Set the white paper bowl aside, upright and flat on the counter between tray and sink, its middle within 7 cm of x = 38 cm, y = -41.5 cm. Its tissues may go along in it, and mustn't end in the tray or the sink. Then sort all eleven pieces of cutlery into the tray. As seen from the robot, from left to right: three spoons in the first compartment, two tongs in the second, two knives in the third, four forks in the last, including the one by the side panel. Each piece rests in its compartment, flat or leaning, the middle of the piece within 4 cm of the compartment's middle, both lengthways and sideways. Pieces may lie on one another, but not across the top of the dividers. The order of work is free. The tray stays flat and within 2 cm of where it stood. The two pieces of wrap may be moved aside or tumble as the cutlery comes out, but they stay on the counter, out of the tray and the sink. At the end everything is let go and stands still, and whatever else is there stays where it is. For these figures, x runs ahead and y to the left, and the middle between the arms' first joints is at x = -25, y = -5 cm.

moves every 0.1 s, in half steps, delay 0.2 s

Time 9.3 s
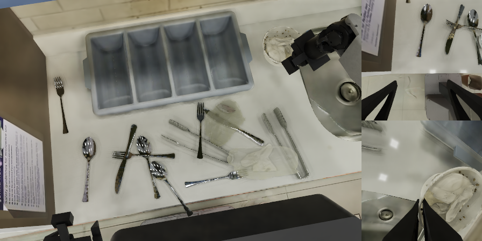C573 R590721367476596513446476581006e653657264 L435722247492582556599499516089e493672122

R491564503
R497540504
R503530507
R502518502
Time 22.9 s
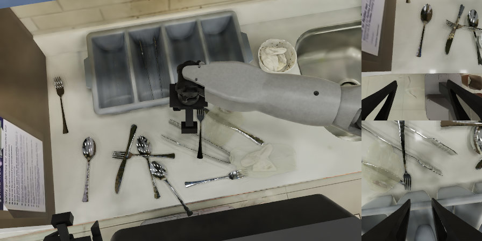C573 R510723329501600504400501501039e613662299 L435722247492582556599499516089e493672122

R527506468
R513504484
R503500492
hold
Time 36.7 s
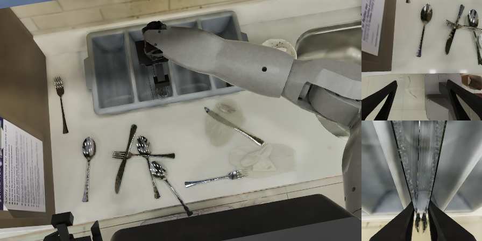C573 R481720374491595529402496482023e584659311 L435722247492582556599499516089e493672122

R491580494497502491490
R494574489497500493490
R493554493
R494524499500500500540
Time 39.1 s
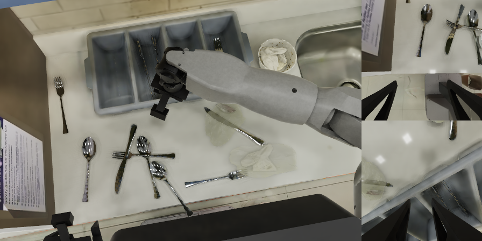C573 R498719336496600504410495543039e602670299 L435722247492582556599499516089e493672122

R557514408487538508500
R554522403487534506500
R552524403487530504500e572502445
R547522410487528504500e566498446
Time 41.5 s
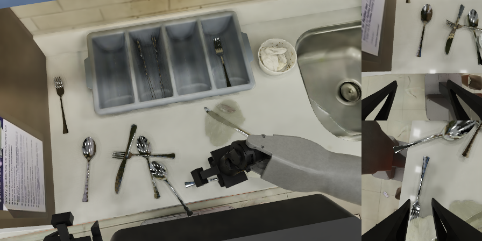C573 R528729281476596488463502593039e644676254 L435722247492582556599499516089e493672122

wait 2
R502508498500504500491
R504514499500506500491
R509528495502510500495
R513536496502512498500
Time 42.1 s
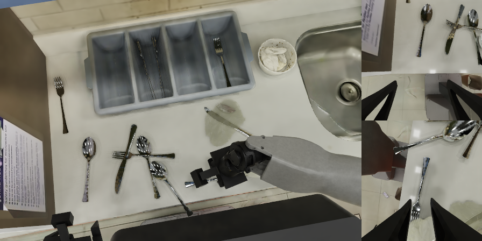C573 R528730280475596488464502593030e644677252 L435722247492582556599499516089e493672122

R517546493500512498500e500520447
R515550494500512498500e497524443
R509558493500508500500
R503560484
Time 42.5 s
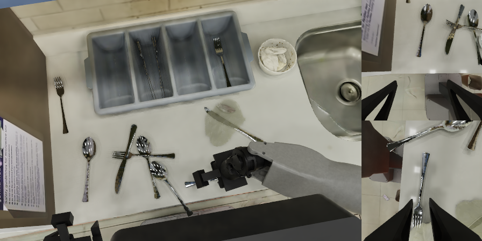C573 R530737281475597494472499596030e644679246 L435722247492582556599499516089e493672122

R501544492
R500528502e487518478
R499520504e488518476
R499524494
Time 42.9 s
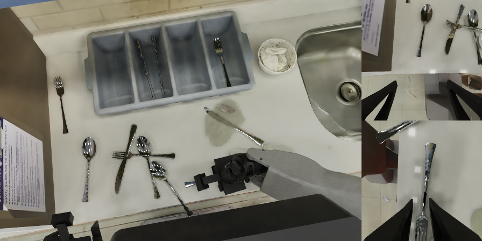C573 R530746280475596493473500596030e643682240 L435722247492582556599499516089e493672122

R500518488
R501512494
R501512494
R501512492
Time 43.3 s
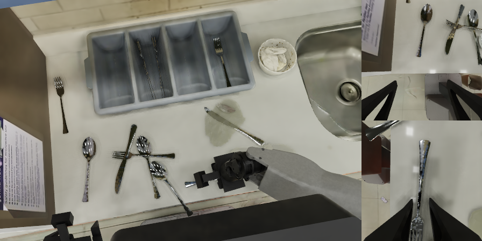C573 R530747281474596494473499596030e642684238 L435722247492582556599499516089e493672122

R501512492
R501512494
R501512494
R501512492
R501508492498500500470
R501506494498500500470
R500506502502502500485
R499506508
R499506508e489514480
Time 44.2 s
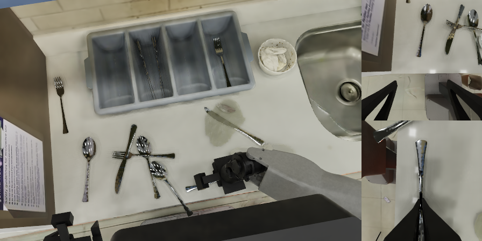C573 R530747278475596491473502596004e642684238 L435722247492582556599499516089e493672122

R499508508e488516476
R482498501
R465488500
R459480501
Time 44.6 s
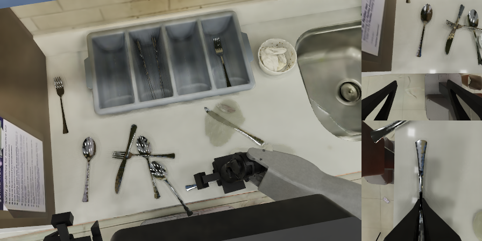C573 R530747279475596492474501597004e640686235 L435722247492582556599499516089e493672122

R467474505e468528497
R482462511502496500496e476520496
R484452510502494502496
R488440498497488504496
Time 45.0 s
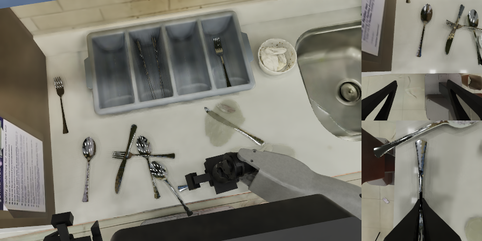C573 R524743281475597495473499596004e635689238 L435722247492582556599499516089e493672122

R496430512501486504496
R501442518502488502496e498500512
R506460515502492500496e496504501
R502484502
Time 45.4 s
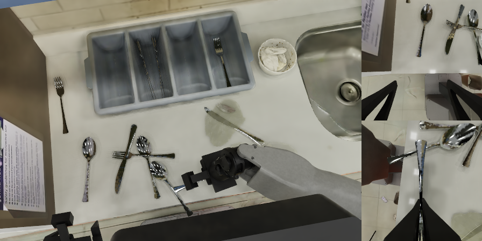C573 R522731281473596490464500593004e634690241 L435722247492582556599499516089e493672122

R498496489
R503498496
R502496500
hold
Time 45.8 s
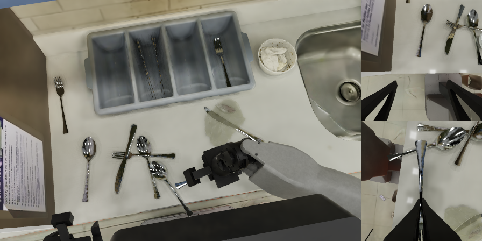C573 R522730282473596491464498593004e634690241 L435722247492582556599499516089e493672122

hold
hold
hold
hold
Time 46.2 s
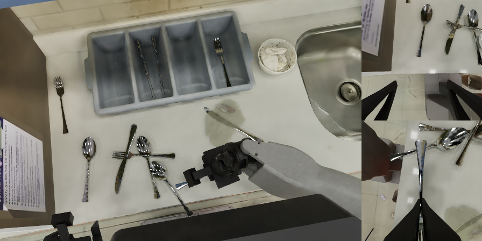C573 R522730281473596490463499593004e634690241 L435722247492582556599499516089e493672122

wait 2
R503498509500496500496
R503494517502492500496
R506488537504486499496
R511482557509480497496
R514476577511474498496
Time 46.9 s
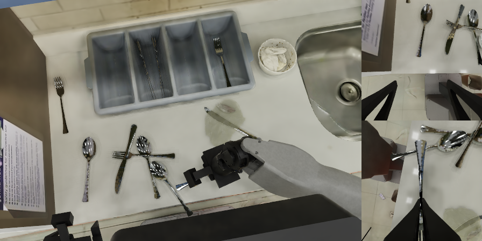C573 R522728283474596489457499590004e633689244 L435722247492582556599499516089e493672122

R517474584511468498496
R519472594512466498496
R518472600514466498496e509452584
R519472606512466498496e508446586
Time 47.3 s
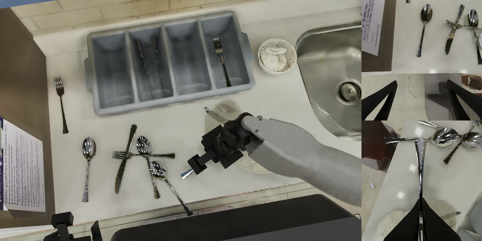C573 R524723297477597489437493577004e633685255 L435722247492582556599499516089e493672122

R525472620512460498496e504444586
R528470638514458498496e496446585
R529468648516460499496e491448582
R529474648514460498496e485452579
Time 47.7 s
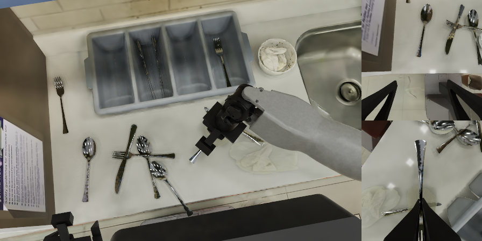C573 R527720312479597490422490562004e633679267 L435722247492582556599499516089e493672122

R527478646511462498496e478456573
R523482646510466500496
R518482641510468502496
R515486630508468501496
